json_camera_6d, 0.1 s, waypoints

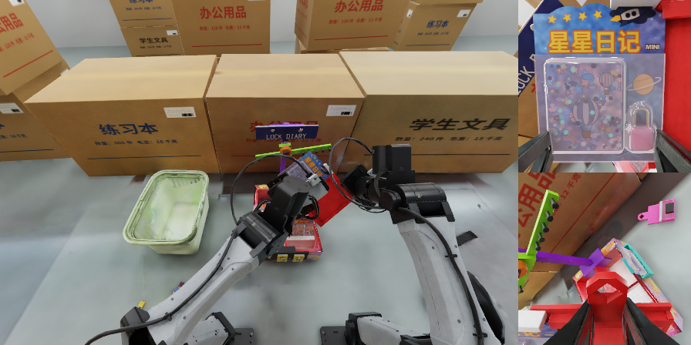R 249 31 616, -10 -7 99, 70 71 12, 26. L 100 38 616, 31 -39 87, 63 77 12, 78. Camera 822, -2 -68 -73
{"right": {"position": [0.249, 0.031, 0.616], "rotation": [0.712, -0.702, 0.021, 0.696, 0.709, 0.116], "gripper": 0.026}, "left": {"position": [0.100, 0.038, 0.616], "rotation": [0.713, -0.507, -0.485, 0.629, 0.767, 0.123], "gripper": 0.078}}

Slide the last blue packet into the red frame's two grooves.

{"right": {"position": [0.249, 0.030, 0.616], "rotation": [0.712, -0.702, 0.021, 0.695, 0.708, 0.124], "gripper": 0.014}, "left": {"position": [0.101, 0.041, 0.618], "rotation": [0.717, -0.510, -0.476, 0.626, 0.771, 0.118], "gripper": 0.067}}
